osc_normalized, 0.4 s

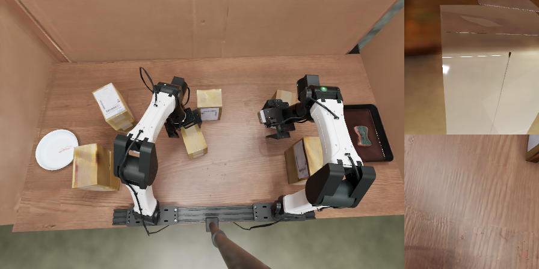R 314 -196 186, 7 52 -85, 97 16 18, 93. L 324 99 109, -19 -27 -94, 37 -91 19, 94. Camera 34 43 908, 32 0 -95, -3 -100 -1

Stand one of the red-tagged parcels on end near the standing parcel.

[0.000, 0.000, 0.000, 0.000, 0.000, 0.000, -0.99, -0.006, -0.004, -0.009, 0.012, 0.004, 0.001, -1.00]
